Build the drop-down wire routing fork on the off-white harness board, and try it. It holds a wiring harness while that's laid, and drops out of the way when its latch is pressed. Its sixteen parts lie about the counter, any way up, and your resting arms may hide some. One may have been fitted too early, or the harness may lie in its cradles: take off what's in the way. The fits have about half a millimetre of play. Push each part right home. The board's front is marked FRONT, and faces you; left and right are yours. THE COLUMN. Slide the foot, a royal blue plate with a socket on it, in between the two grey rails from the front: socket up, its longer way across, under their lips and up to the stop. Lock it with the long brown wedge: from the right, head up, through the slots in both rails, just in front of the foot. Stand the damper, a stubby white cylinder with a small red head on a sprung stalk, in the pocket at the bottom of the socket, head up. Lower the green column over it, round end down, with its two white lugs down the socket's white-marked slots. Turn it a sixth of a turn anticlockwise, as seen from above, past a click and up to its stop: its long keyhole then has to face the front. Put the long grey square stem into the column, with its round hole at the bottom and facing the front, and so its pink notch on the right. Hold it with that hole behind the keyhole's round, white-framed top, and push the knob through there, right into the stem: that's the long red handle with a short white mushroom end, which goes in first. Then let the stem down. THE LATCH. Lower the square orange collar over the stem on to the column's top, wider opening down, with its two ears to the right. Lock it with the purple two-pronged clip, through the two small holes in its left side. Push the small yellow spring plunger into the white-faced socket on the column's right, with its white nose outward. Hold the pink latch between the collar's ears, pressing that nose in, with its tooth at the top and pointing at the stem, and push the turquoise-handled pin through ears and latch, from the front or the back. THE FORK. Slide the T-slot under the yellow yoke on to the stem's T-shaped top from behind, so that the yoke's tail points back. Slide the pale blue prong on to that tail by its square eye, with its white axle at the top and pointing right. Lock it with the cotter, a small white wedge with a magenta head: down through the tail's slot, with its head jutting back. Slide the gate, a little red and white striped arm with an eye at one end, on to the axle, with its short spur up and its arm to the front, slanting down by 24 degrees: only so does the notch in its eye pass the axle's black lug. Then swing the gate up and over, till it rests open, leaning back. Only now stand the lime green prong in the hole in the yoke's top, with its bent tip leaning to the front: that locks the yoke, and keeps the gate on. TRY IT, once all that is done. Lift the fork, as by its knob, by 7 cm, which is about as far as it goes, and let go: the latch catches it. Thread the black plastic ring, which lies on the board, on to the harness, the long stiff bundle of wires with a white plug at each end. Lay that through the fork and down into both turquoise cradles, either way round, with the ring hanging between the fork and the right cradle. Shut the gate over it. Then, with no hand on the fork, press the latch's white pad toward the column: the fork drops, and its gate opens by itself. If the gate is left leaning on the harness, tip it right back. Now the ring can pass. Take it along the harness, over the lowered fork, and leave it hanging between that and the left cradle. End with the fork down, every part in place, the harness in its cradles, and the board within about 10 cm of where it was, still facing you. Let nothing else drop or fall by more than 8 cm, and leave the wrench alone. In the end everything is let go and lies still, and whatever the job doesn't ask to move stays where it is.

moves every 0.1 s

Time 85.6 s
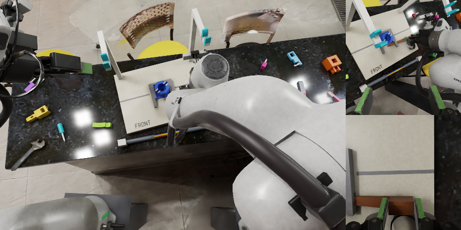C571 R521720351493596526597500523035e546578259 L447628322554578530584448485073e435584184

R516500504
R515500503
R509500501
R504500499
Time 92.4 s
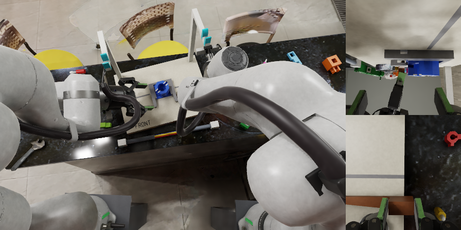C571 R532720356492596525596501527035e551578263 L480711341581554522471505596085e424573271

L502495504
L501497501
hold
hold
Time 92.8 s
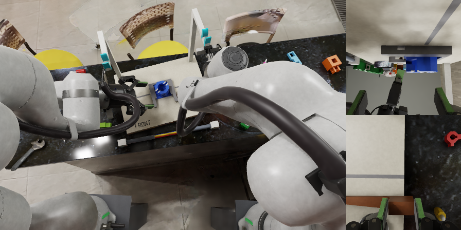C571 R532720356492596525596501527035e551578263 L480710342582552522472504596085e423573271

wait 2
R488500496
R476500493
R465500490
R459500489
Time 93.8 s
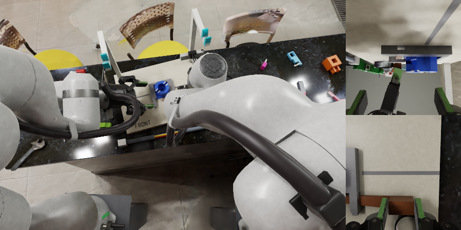C571 R519720351493596525597501526035e546578259 L480710342582552522472504596085e423573271

R469500497
R466500496
R464500495
R466500495
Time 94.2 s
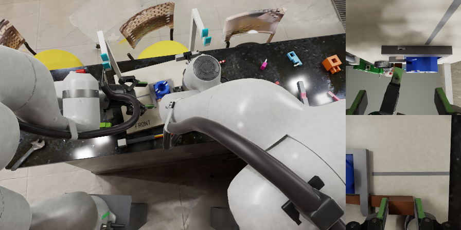C571 R514720350493596526597501526035e544579258 L480710342582553522472504596085e423573271

R475500497
R480499497
R482499497
R482499497
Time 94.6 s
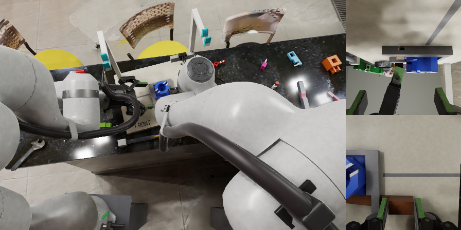C571 R511720349492596526597500526035e542579257 L480710342582553522472504596085e423573271

R482499497
R482499497
R482499497
R482499497
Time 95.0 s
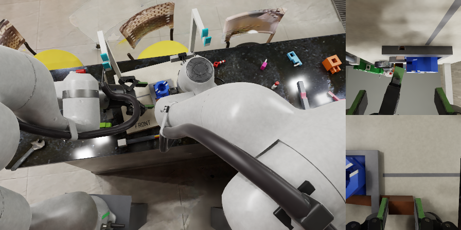C571 R511720349493596526597500526035e542579257 L480710342582553522472504596085e423573270

R482499497
R483499497
R486499497
R489499498
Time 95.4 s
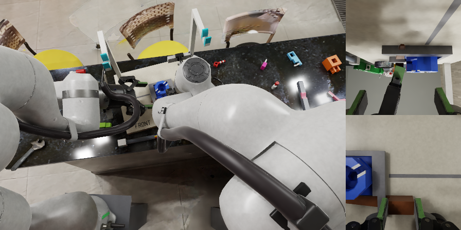C571 R508720349492596526596500527035e541580257 L480710342582553522472504596085e424573270

R491499498
R494499498
R498499499
R498499499
R498499499
R498499499
R498499499
R498499499
R498499499
R498499499
R498499499
R498499499
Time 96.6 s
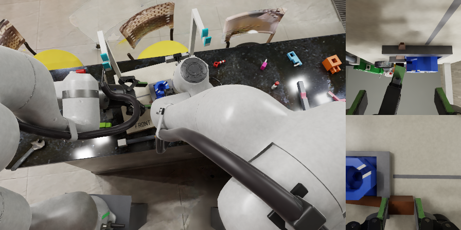C571 R507720349492596526596500527035e540580256 L480710342582553522472504596085e424573270

R498499499499500502514
R498499499499500502514
R498499499499500502514
R500499500500500501507
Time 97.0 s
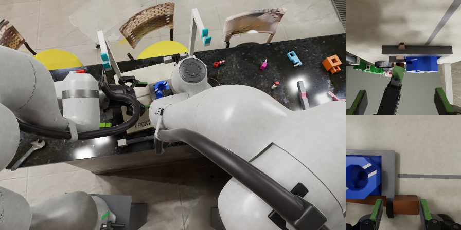C571 R505720348492596525596501528049e540580257 L480710342582553522472504596085e424573270

R504499501
R504499501
R504499501
R504499501
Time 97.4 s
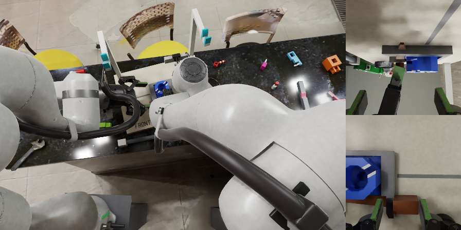C571 R505720348491596525596502527048e541580257 L480710342582553522472504596085e424573270

R504499501
R504499501
R504500501
R505487497
R506475493
R515468487
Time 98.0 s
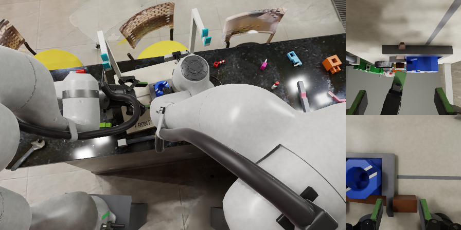C571 R506716349491596526596502528048e543578255 L480710342582553522472504596085e424573270

R522467479
R532479473496497499500
R539491469494492498500
R544501469493488496500
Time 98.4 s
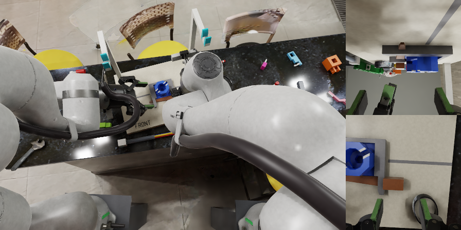C571 R514710343491597523595501533048e553572250 L480710342582553522472504596085e424573270

R547506471493485495500
R541507476493485496500
R541509479493485496500
R542510481494484497500
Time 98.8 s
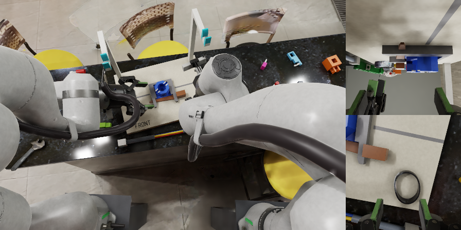C571 R526713336492599514589500546048e560570250 L480710342582553522472504596085e424573270

R544511481494484496500
R547510483493482496495
R549509485493481497495
R542506490494483497500
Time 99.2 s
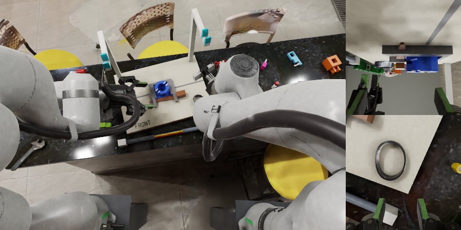C571 R539717331494600506579501561043e565569250 L480710342582553522472504596085e424573270

R544502494494482497500
R545500497494480497500
R537499499495484498500
R539494506495483498500
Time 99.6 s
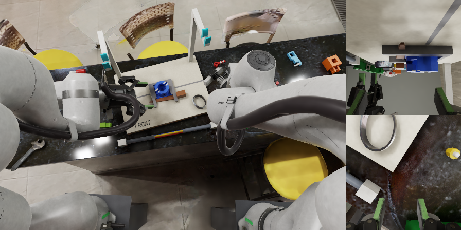C571 R550718329495600498567505574043e568569251 L480710342582553522472504596085e424573270

R542491511495481497500
R535490513497484497500
R537486519497484497494
R538483523497483498494
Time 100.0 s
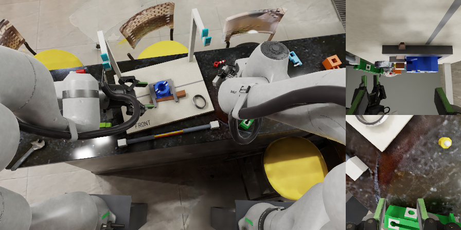C571 R559716331496600493552508585039e571569252 L480710342582553522472504596085e424573270

R538482525498483498495
R542481528499483497500
R545481529499483497500
R547481530500483496500
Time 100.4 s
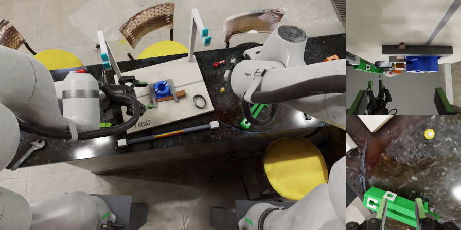C571 R568710337495600492536510593037e573569252 L480710342582553522472504596085e424573270

R549482531501483496500
R551484532502484496500
R552485532502484495500
R542490525501488495500
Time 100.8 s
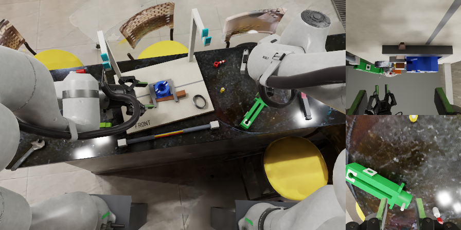C571 R580705345495600494521507598037e575569253 L480710342582553522472504596085e424573270

R541492525502489495500
R542493527502489495500
R544494528503489496500
R540495525502491496500e494507519
